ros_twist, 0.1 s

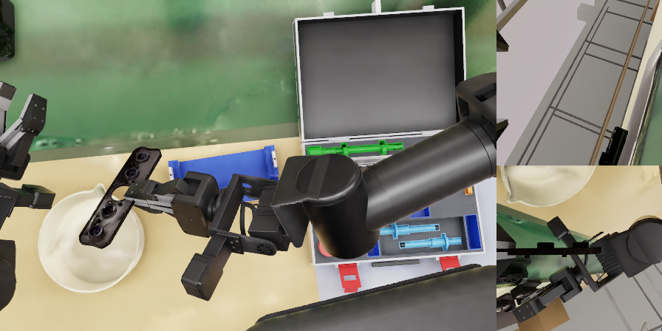R 286 194 231, 38 88 -29, 57 2 82, 3. L 465 333 248, 82 -57 8, 56 75 -35, 62. Camera 190 50 904, 15 -3 -99, -22 -98 0

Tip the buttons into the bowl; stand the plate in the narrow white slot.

right_twist: {linear: {x: -0.067, y: 0.129, z: -0.070}, angular: {x: 0.02, y: -0.04, z: 0.10}}
right_gripper: {position: 0.000}
left_twist: {linear: {x: 0.072, y: 0.142, z: -0.049}, angular: {x: 0.00, y: 0.00, z: 0.00}}
left_gripper: {position: 0.062}
